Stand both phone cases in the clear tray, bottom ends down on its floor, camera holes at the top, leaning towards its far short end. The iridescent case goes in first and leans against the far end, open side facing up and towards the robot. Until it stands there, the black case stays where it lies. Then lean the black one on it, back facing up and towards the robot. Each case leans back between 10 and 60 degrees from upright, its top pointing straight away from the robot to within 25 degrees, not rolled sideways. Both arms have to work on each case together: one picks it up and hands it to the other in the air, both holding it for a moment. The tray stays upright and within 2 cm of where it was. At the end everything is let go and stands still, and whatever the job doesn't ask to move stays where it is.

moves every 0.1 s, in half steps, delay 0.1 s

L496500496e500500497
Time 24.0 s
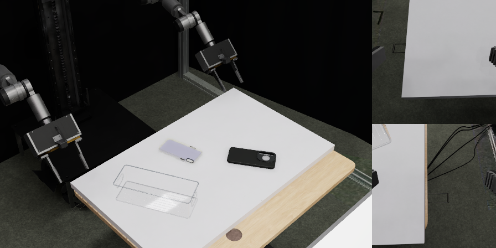C539 R406809570546570446426498433092e320764662 L543819709548567443425498434092e462767808 E500547

L485498487502498504500e498502485
L464500474506498511500e495502469
L444498461508498515500e492502455
L432488453508496515500e490500445
L422478452511494515500e488498438
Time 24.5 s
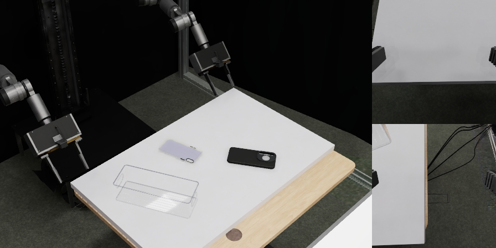C539 R406809570546570446426498433092e320764662 L530821703541576449426494433092e461767801 E500547

L419466453514494515500e487494430
L418454457515492513500e487490424
L421444465513490512500e485488426
L423436472512490511500e483484429
L433428479510490506500e484480430
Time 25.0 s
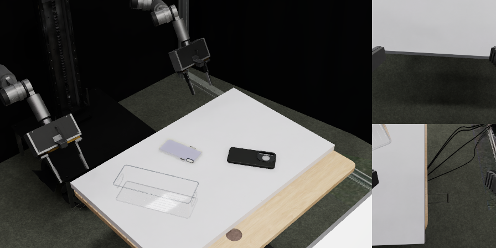C539 R406809570546570446426498433092e320764662 L507809694533587463432495427092e457765784 E500547

L442426487510490504500e485480436
L453430493509488502500e487478443
L464440498504490501500e490482457
L473452500503492500500e491486468
L486472498e496490480
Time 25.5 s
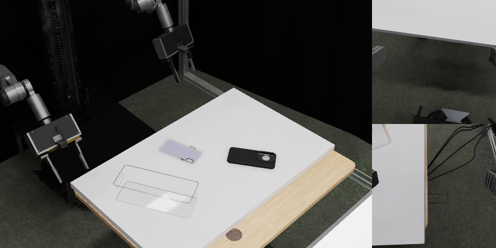C539 R406809570546570446426498433092e320764662 L494793693534590473439500421092e454761771 E500547

L499488499e499496492
L504494498
L504496498
L503498497
L504498498
L504496498
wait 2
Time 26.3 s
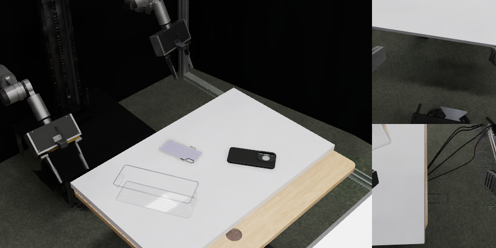C539 R406809570546570446426498433092e322764662 L493792692535590473439500421092e454760769 E500547

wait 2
R510502509503500500500e507500501
R539508534511502499500e530498502
R575510566521502500500e561496503
R608504598528502501500e587490507
R629490623533504502500e608482510
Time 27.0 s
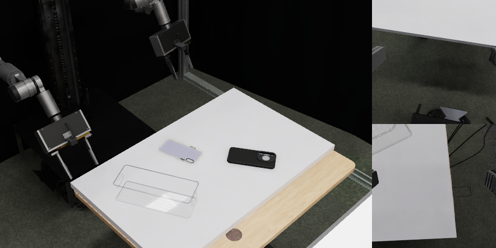C539 R422811586544579458424509436092e335761664 L493792692535590473439500421092e454760769 E500547

R627474640532506506500e619470516
R625448652528508511500e628458521
R611426653522512514500e628444527
R590408646515514516500e621434532
R562398632505518518500e606432537
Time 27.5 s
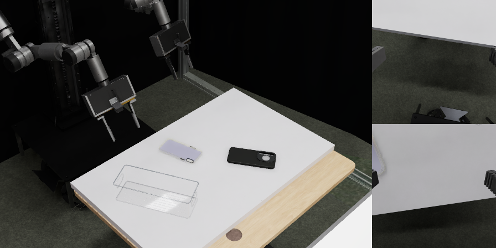C539 R448798622532591472416513447092e361752669 L493792692535590473439500421092e454760769 E500547

R537392612497520516500e590430539
R520396595492520512500e569438542
R509408577489518509500e555444538
R504426556490514505500e537458530
R498456533493510502500e520476520
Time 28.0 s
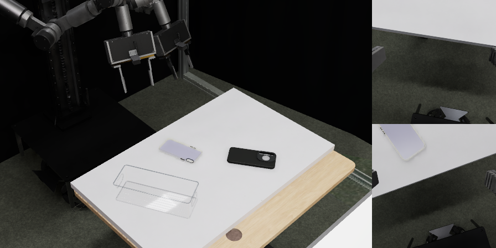C539 R454772647517591462407501462092e381737678 L493792692535590473439500421092e454760769 E500547

R499484513e506492508
hold
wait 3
B504497499
B509495499
B513493500
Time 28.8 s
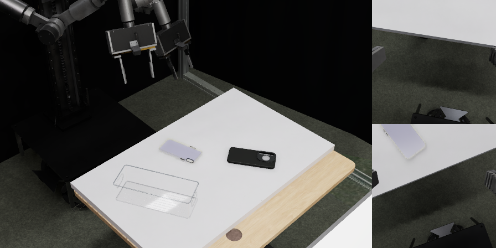C539 R454770647516591461407501463092e383735679 L493792691535590473439500421092e454760768 E500547

B516491500
B516490500
B516490500
B516490500
B516490500
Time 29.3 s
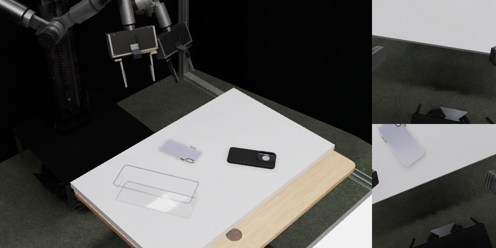C539 R455770642516591461407501463092e384735674 L495792686535590473439500421092e455760763 E500547

B516490500
B516490500
B516491500
B516491500
B515491500
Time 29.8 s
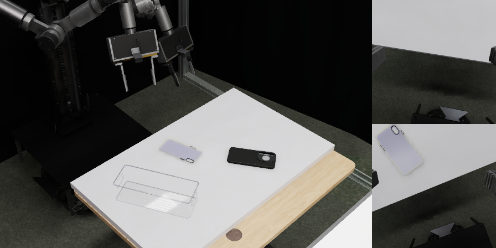C539 R457770635516591461407501463092e385735667 L496792679535590473439500421092e456760756 E500547

B515490500
B515490500
B516490500
B516490500
B516490500
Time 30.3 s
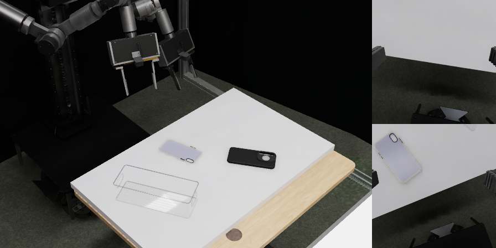C539 R458770630516591461407501463092e386735662 L497792674535590473439500421092e457760751 E500547

B516490500
B516490500
B516491500
B516491500
B516491500
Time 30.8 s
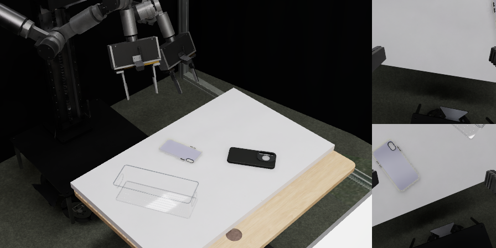C539 R459770623516591461407501463092e387735655 L498792667535590473439500421092e458760744 E500547

B516490500
B516490500
B516490500
B516490500
B516490500
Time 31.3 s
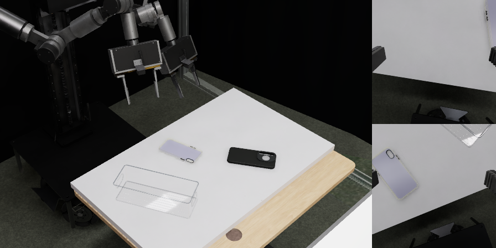C539 R460770618516591461407501463092e388735650 L499792661535590473439500421092e459760738 E500547

B516490500
B516490500
B516491500
B516491500
B516491500
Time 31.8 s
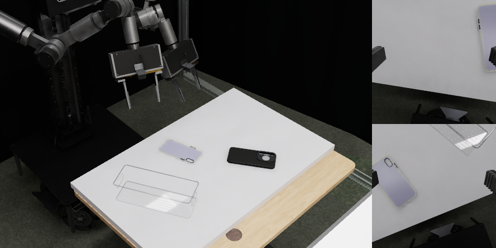C539 R461770611516591461407501463092e389735643 L500792655535590473439500421092e460760732 E500547

B515490500
B515490500
B516490500
B516490500
B516490500
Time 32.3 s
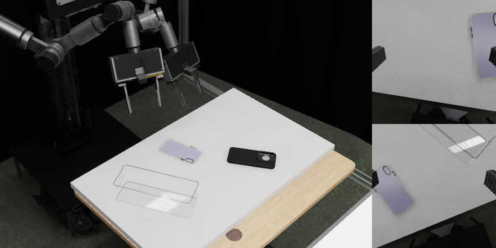C539 R462770605516591461407501463092e390735637 L501792649535590473439500421092e461760726 E500547

B516490500
B516490500
B516491500
B516491500
B516491500
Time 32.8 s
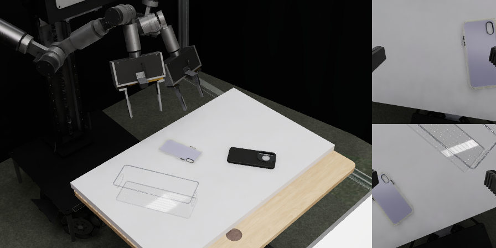C539 R463770599516591461407501463092e391735631 L502792643535590473439500421092e463760720 E500547

B516490500
B516490500
B516490500
B516490500
B515490500
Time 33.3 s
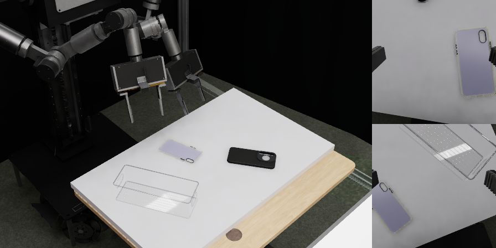C539 R464770593516591461407501463092e392735625 L503792637535590473439500421092e464760714 E500547

B515490500
B515490500
B516491500
B516491500
B516491500
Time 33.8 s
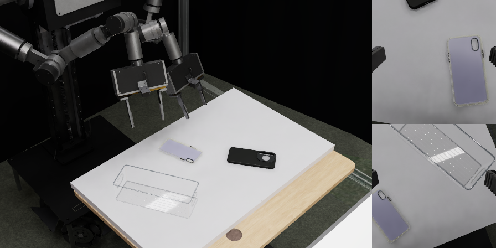C539 R465770587516591461407501463092e393735619 L504792631535590473439500421092e465760708 E500547

B516490500
B516490500
B516490500
B512493500
B507495500
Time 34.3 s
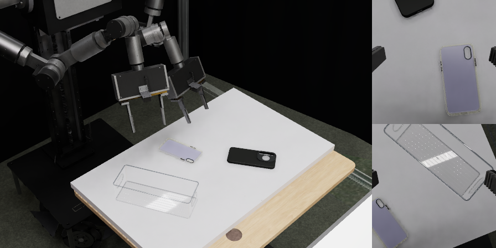C539 R467770581516591461407501463092e394735614 L506792625535590473439500421092e466760703 E500547

hold
hold
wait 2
R500504497502496501500e498502496
R504516490502488504500e496504489
R509534481503480505500e492508482
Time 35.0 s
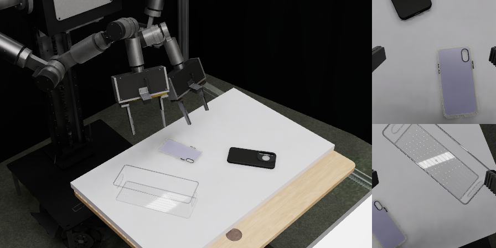C539 R467772579517591462409499458092e394736610 L506792624535590473439500421092e466760701 E500547

R511550472503472508500e487512475
R510562464505464510500e485514468
R509572460508460509500e481516464
R507578456509458508500e478518459
R506580454506458505500e475518456
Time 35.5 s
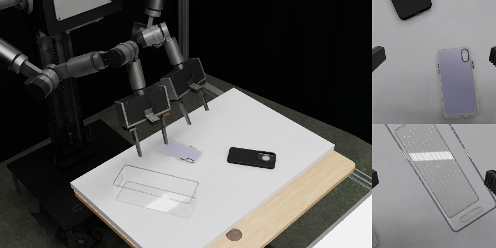C539 R470788570521594473428496430092e390739603 L506792624535590473439500421092e466760701 E500547

R501578450506460502500e470520458
R497576449506460500500e469518459
R494568449505464497500e469518462
R491560452504470495500e471514464
R489550455501476496500e474512469
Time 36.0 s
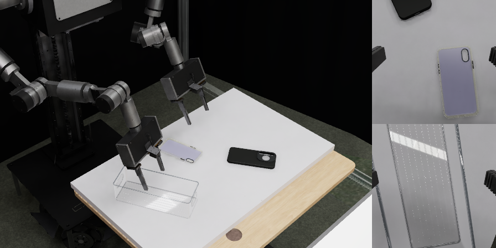C539 R470808556530595486459499409092e383743592 L506792624535590473439500421092e466760701 E500547

R489540461501480496500e477510475
R492528469501486496500e482506481
R496514483500494497500e489504491
R498506493e495502496
hold
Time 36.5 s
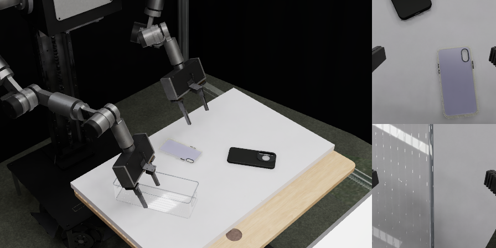C539 R469813551533594489467501406092e379745588 L506792624535590473439500421092e466760701 E500547

hold
hold
hold
R500500500500500500460
R500500500500500500460
R500500500500500500460
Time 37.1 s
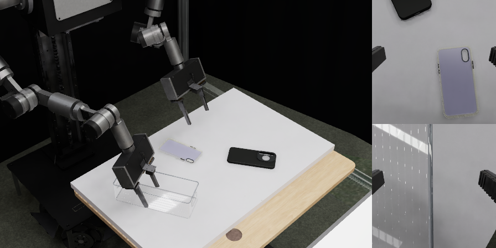C539 R469813551533594489467501406063e379745588 L506792624535590473439500421092e466760701 E500547

R500500500500500500460
R500500500500500500460
R500500500500500500460
R500500500500500500471
R500500500500500500484
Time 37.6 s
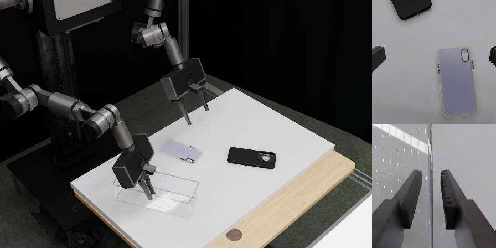C539 R469813551533594489467501406004e379745588 L506792624535590473439500421092e466760701 E500547

hold
hold
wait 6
R497500500500504500499
R497500500500508500499
R496502502500512500499
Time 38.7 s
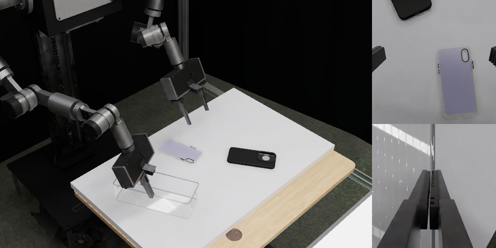C539 R468813550533594488465501406002e379745589 L506792624535590473439500421092e466760701 E500547

R493500502500514500499
R493500502500512500499
R496500502500510500499
R497500500500506500499
R499500502
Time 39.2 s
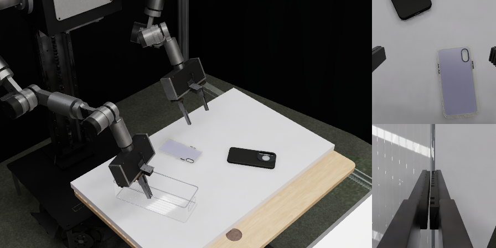C539 R467813550532594485456501410002e378746590 L506792624535590473439500421092e466760701 E500547

hold
hold
R500500500500502500540
R500500500500502500540
R500500500500500500540
R500500500500500500540
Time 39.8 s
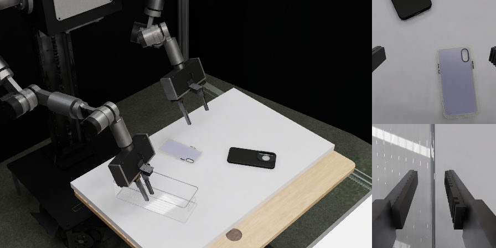C539 R467813550531594485455501411043e378746590 L506792624535590473439500421092e466760701 E500547

R500500500500500500540
R500500500500500500540
R500500500500500500529
R500500500500500500516
hold
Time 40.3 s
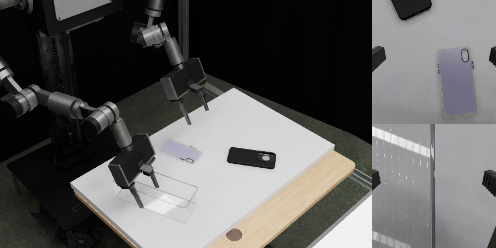C539 R467813550531594485455501411092e378746590 L506792624535590473439500421092e466760701 E500547

hold
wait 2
R500474503
R500448506500504500500
R500436521498518499500
R501430538497530497500
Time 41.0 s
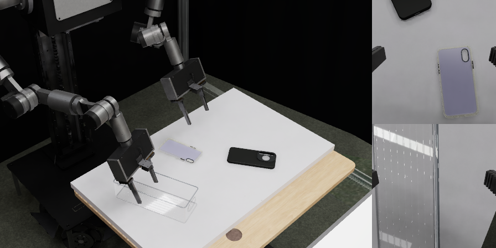C539 R466805552530594483450500414092e379746593 L506792624535590473439500421092e466760701 E500547

R503436548495532496500
R502442549496532499500
R502440549497532497500
R500440548497534497500
R500440548497534497500
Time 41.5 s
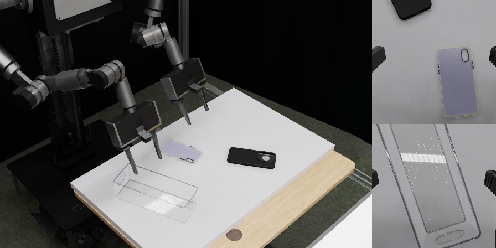C539 R466789565525593471425500434092e385744603 L506792624535590473439500421092e466760701 E500547

R503440548495532496500
R503440548495532496500
R502442547497532497500
R503448540497528497500
R501454535497524500500
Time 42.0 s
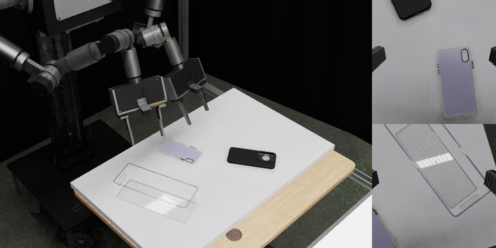C539 R466773578516591462408500461092e392738612 L506792624535590473439500421092e466760701 E500547

R501476520498512499500
R502492507e502496494
Re501500490
hold
hold
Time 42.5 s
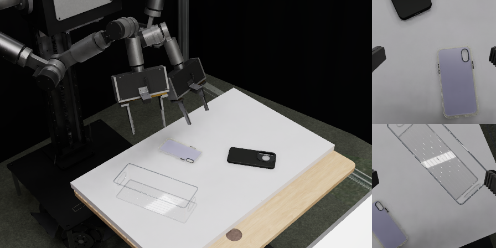C539 R466771581516591461407501464092e395735614 L506792624535590473439500421092e465760702 E500547

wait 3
L487518499503498503500e497500500
L454562494508494509500e486502504
L416608495510490516500e475504510
L393630507511488521500e468504515
L396622518513488519500e471504512
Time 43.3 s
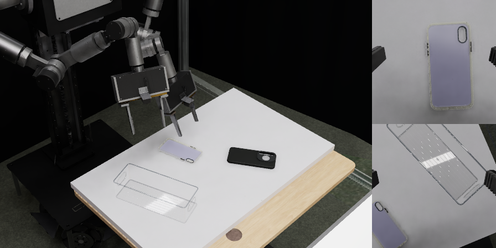C539 R466770580516591461407501464092e395735614 L489814625526595483447500415092e462760703 E500547

L427582516511490512500e482500505
L469532508506496505500e493498499
L495506503
hold
hold
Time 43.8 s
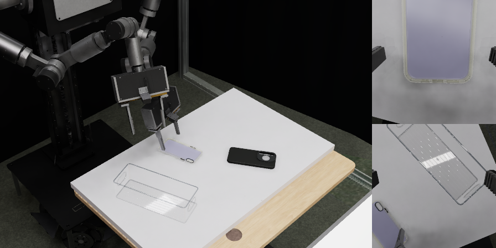C539 R466770580516591461407501464092e395735614 L482822627522597487449501414092e459760704 E500547

hold
L500502497
L500506494498502499500
L498508496
L498510499
L501510498
L501506498
L498506499
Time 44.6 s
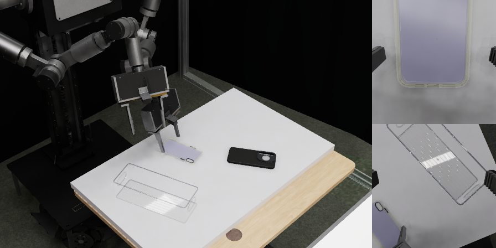C539 R466770580516591461407501464092e395735614 L481824626523596487448500415092e459760704 E500547

L500508500
L500510500
L500508500
L500506500
L500508500
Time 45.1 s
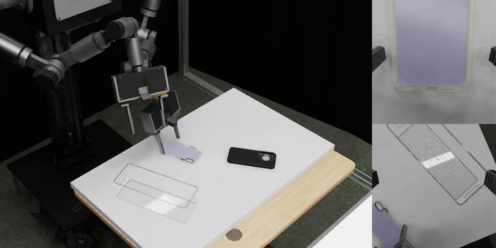C539 R466770580516591461407501464092e395735614 L481825625523596486448500415092e459761704 E500547

L500506500
L500506500
L500508500
L500506500
L500506500
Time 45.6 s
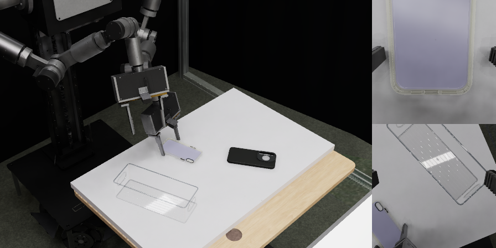C539 R466770580516591461407501464092e395735614 L481827625523596486448500415092e460761704 E500547

L500508500
L500506500
L500506500
L500508500
L500504500
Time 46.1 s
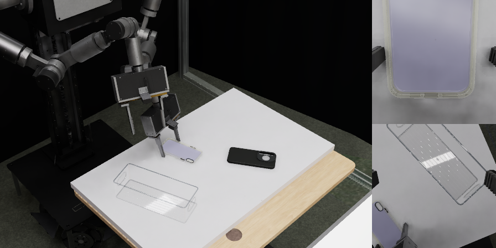C539 R466770580516591461407501464092e395735614 L482828625523596486448500415092e460761705 E500547

hold
hold
L499498501
L499496501
hold
L500498500
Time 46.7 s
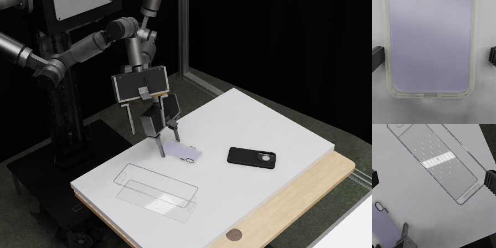C539 R466770580516591461407501464092e395735614 L481828625523596486448500414092e460761705 E500547

L501496501
hold
hold
hold
hold
L500500500500502500460
